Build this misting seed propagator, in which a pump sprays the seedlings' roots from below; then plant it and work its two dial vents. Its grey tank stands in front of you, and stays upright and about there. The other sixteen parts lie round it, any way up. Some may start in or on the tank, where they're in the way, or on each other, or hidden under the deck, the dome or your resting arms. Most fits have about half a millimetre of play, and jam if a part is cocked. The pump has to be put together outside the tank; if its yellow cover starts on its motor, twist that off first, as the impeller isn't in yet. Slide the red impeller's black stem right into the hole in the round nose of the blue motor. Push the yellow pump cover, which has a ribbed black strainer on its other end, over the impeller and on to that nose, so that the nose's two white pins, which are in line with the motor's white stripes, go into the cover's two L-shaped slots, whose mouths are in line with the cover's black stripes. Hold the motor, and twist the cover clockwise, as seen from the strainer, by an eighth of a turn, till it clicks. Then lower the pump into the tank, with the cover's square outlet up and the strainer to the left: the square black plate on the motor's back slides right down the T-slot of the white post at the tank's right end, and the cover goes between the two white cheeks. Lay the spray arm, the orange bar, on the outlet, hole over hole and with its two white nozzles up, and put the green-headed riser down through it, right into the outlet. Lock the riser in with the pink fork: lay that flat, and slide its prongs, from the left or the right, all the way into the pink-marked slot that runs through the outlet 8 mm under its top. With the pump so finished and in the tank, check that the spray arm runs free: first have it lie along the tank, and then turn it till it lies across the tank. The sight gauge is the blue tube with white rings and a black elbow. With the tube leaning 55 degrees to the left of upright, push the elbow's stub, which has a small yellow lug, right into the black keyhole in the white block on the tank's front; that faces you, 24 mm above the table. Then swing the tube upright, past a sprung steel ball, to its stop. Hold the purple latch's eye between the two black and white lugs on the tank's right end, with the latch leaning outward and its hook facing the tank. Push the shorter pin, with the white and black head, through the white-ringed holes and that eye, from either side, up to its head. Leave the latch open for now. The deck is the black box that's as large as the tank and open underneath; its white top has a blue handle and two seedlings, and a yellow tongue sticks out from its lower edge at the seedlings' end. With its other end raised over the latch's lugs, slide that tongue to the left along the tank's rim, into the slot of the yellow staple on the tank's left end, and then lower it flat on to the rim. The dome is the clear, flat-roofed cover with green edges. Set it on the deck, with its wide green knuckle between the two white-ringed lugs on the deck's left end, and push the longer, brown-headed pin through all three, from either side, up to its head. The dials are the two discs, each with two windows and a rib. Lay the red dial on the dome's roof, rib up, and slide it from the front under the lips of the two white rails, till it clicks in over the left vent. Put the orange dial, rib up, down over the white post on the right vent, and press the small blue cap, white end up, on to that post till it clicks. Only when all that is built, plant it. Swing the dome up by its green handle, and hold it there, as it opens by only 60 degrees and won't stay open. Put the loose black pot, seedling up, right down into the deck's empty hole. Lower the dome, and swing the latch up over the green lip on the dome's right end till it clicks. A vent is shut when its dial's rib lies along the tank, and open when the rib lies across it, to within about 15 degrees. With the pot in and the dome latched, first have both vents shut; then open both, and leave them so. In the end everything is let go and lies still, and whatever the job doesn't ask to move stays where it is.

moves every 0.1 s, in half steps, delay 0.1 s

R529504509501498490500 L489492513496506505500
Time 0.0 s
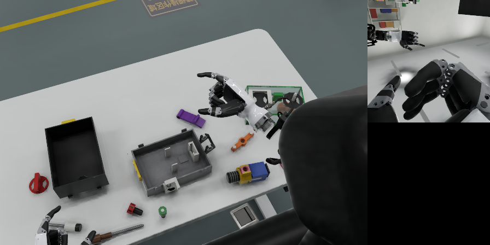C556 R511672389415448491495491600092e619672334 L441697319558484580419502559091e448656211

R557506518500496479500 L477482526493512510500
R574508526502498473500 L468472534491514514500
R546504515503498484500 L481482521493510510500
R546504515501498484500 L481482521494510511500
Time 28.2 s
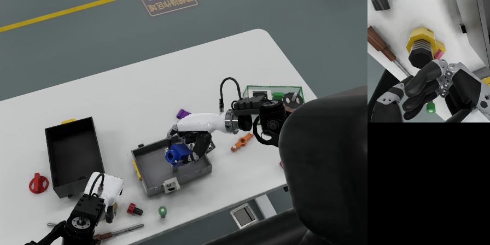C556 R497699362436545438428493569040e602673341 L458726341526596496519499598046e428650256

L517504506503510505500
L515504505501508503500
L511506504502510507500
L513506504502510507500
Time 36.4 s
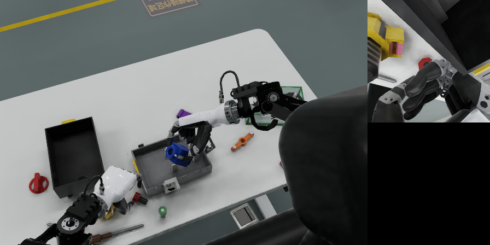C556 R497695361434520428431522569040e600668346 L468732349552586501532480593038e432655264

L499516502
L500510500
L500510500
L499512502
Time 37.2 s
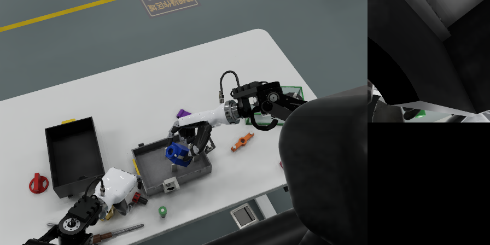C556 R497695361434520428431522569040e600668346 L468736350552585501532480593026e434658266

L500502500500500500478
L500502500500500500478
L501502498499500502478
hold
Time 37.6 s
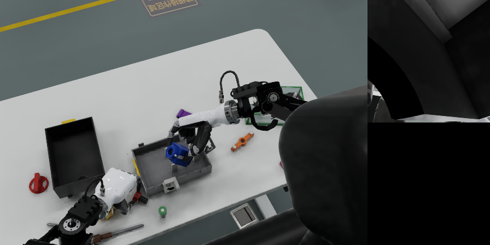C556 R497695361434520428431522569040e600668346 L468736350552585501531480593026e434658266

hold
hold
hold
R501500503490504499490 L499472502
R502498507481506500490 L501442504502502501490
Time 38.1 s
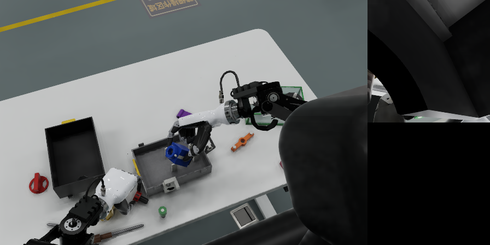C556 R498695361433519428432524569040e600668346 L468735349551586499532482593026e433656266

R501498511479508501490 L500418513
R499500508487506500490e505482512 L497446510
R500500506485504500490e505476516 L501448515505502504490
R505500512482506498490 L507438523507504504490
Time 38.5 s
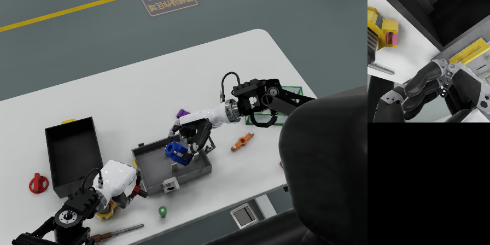C556 R497694362430509429434532568040e599666347 L469724350551586500533481592026e429650264

R503500516480508498490 L511420531511506506490
R501502509485506500490 L506448521507504504490
R500498506485506500490 L509448524509506505490
R502498507481506500490e503480511 L515440530511508506490
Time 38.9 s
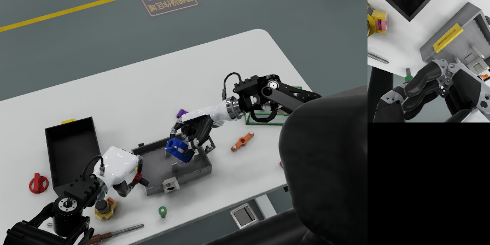C556 R498694364427501432438541567040e599664349 L470713354548588502537478590026e428646265

R501500511479508500490e503476516 L519424538515508507490
R504504514488506498490 L513450525509504505490
R503502509486506498490 L514452528511506506490
R501498509479508500490 L521444534512510508490
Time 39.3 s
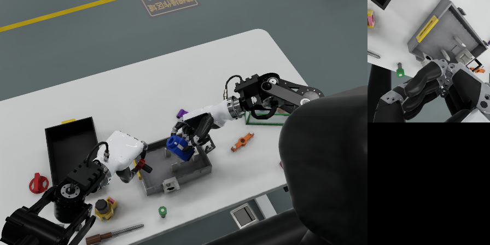C556 R498694366424493436441550564040e599662350 L473703359544590506542474587026e427643267

R501500511477508499490 L526430542516512509490
R500500506487504500490e501482511 L522452528511508506490
R500500506487504500490e503478511 L525454527513508506490
R505502512484508499490 L528448532514510509490
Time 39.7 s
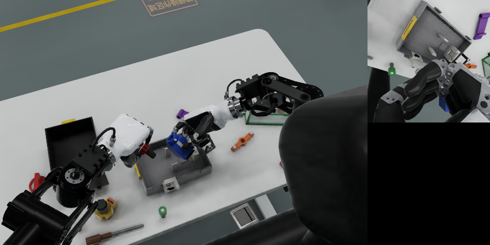C556 R498693367422485440443557560040e598661351 L476694365540591510548470582026e428640271

R505502512482508498490 L531442535514510509490
R502502507485506500490 L526452529512510508490
R501500504494502500490e499484508 L526466525513510506490
Re503480509 L524478524511508506490e509508518
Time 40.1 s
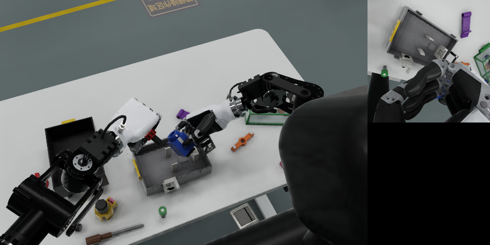C556 R498693368419478445445563555040e598659352 L481685371534593516556467576026e429638275

R503502505 L523486520509506505490
L520490515507506504490
L515492511506504502490
L513488513506504502490
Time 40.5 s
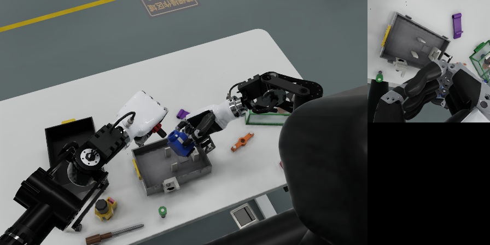C556 R498693368419479445446563555040e598657353 L483684374532593519560465572026e430639278

Re502486507 L513490511506504502490
Re502484507 L513490511506504502490
L513492511506504502490
L511490510506502502490
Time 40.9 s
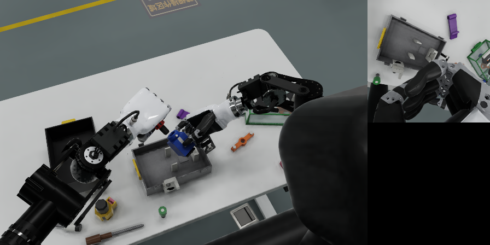C556 R498693369419479445446563556040e598656353 L485683376530593521562464570026e431639279

L508492507
L507494504
L506494502
L504494501
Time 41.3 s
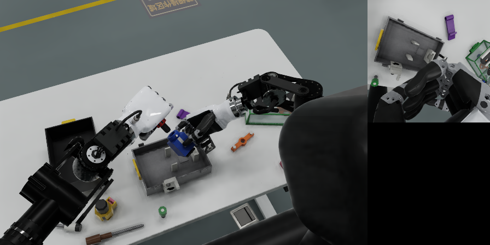C556 R498693368419479445446563555040e598656354 L486683376530593522562464569026e431639280

L504494501
L503494503
L503496503
hold
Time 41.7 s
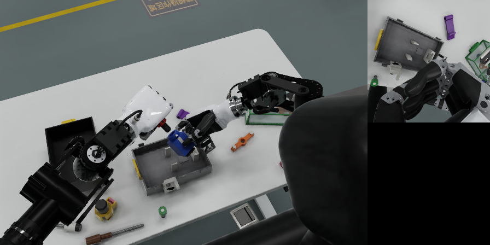C556 R498693369419479445446563555040e598655354 L486682376530593522562464569026e431639280

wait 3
L503500497500502500490
L508500494
L506500496
hold
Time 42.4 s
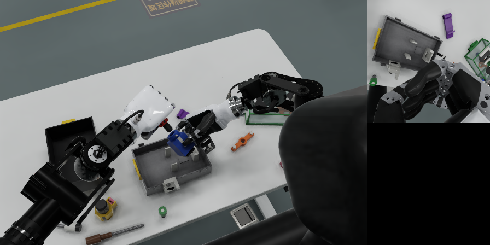C556 R498693369419479445446563556040e598655354 L487682376530593522563463568026e431639280

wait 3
L503506497
L506508496
L508510494
L509510492
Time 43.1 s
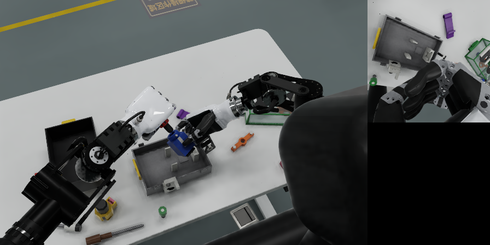C556 R498693369419479445446563556040e598655354 L488682376530593522563463568026e431640280

L511510493
L511510493
L511510493
L512512489
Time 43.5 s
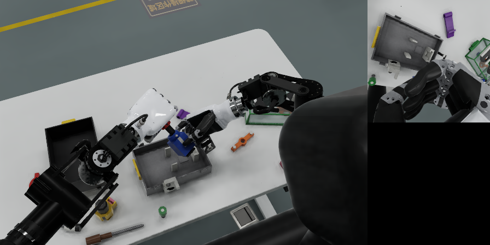C556 R498694369419479445446563555040e598655354 L488683375530593523563463569026e431640280

L514514488
L517516487
L519518485e501496504
R498496499 L522520484e502494507
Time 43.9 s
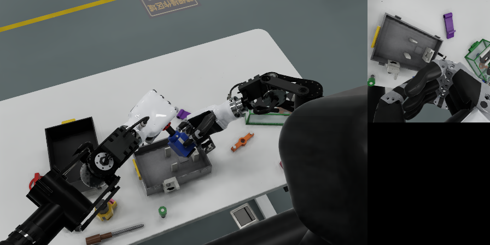C556 R499695368419481445447564555040e598655354 L489684375529593524562462569026e431641279

R496490501 L500500500500500500490
R495488503 L500500500
R495490503
L503504497
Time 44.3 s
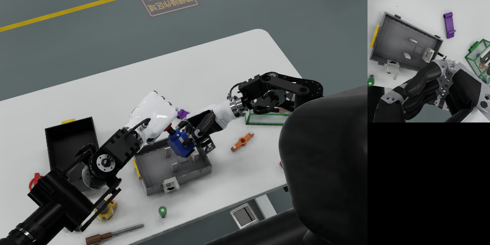C556 R498693369419479445446563556040e598655354 L489684375529593524562462569026e431640280

L506506496
L508508494
L511510493
L511512491
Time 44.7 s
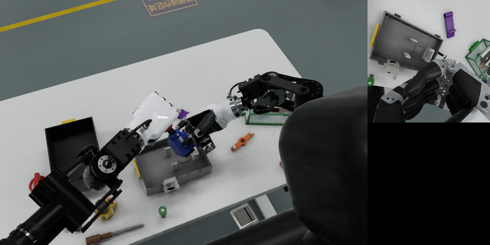C556 R498693369419479445446563556040e598655354 L489685374529593525562462569026e431640280

L514512490
L514512490
L516514488
L517516487
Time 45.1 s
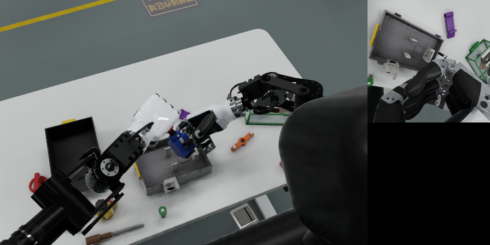C556 R499694369419480445447564556040e598655354 L490686374528592526561462570026e431640280

R497496501 L519516485
R497494501 L522518484e503496505
R497492503 L500500500500500500490
R494488504 L500500500
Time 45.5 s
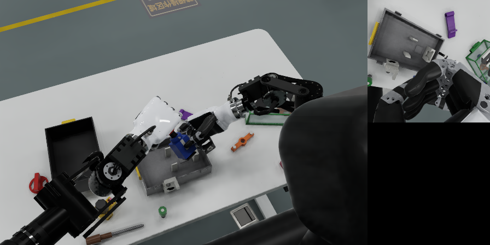C556 R499695368419481444447564555040e598656354 L491687373528592526561462570026e431640280

R494488504
R496492501 L503506497
R496492501 L503506497
R497494501 L504508495
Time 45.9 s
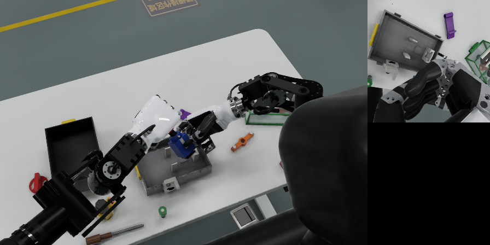C556 R499694369419480445447564556040e598655354 L490686374528592527561461569026e431639280

R498494499 L506510494496502501490
R498494499 L509512492495506503490
R498494499 L511514491493508502490
R498494499 L514516490493508502490
R498496499 L516518488491508503490
R498496499 L517520487491508503490
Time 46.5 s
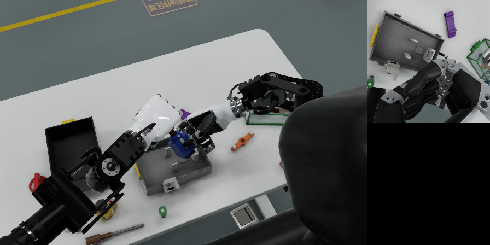C556 R499694369419480445447564556040e598655354 L491686374526593524564464568026e432639281

R497494501 L519522485491510503490
R496494501 L520522483491512503490
R496494501 L522524484489512503490
R496494501 L522524484489510503490
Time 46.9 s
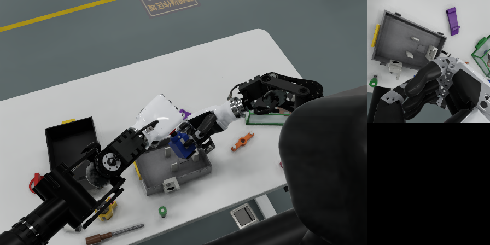C556 R499695368419480445447564555040e598656354 L492688373525595520568468566026e432638283

R497492501 L517518487491508501490
R496492501 L516516484494506500490
R496492501 L515516486494504500490
R496492501 L513516487494504498490
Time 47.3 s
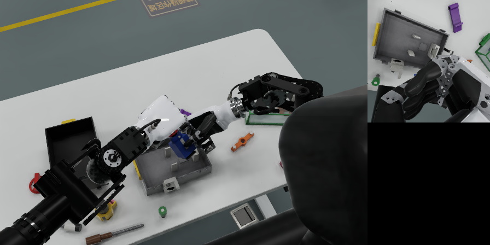C556 R499695368419480445447564555040e598656354 L493688373524595518570470565026e433637283

R496492501 L513514487
R496492501 L513514487
R496492501 L513514487
R496492501 L513514487
